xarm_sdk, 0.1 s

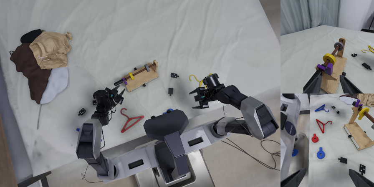R 184 -233 255, 9 50 -86, 98 -18 0, 75. L 388 122 236, 50 -65 -57, -79 -61 1, 32. Camera 173 82 1302, 14 -5 -99, -34 -94 0
right.set_servo_cartesian([184.4, -233.0, 254.8, 179.7, -30.5, 79.9])
right.set_gripper_position(673)
left.set_servo_cartesian([388.2, 121.5, 235.5, 179.4, -55.0, -51.7])
left.set_gripper_position(286)

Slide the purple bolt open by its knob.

right.set_gripper_position(671)
left.set_servo_cartesian([388.3, 121.4, 233.7, 179.8, -54.8, -51.9])
left.set_gripper_position(291)
